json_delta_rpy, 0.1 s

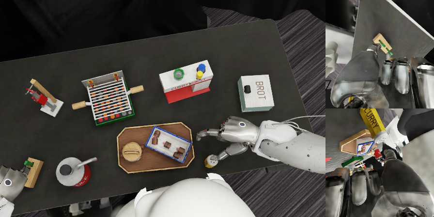R 329 -117 118, -24 70 -68, -84 -50 -22, 65, tips -50 -64 203, -46 -140 202, -17 -80 100, 3 -81 94, 21 -87 83. L 282 504 110, 19 39 -90, 94 -33 6, 33, tips -36 82 198, -35 124 199, -12 79 100, 8 81 93, 26 87 83. Camera 179 44 1070, 30 -3 -95, -9 -100 0

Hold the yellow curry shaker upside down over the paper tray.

{"right": {"position": {"x": -7.5, "y": -17.1, "z": -5.5}, "rotation": {"roll": 2.2, "pitch": 5.0, "yaw": -5.0}, "grip": 0.72}, "left": {"grip": 0.37}}
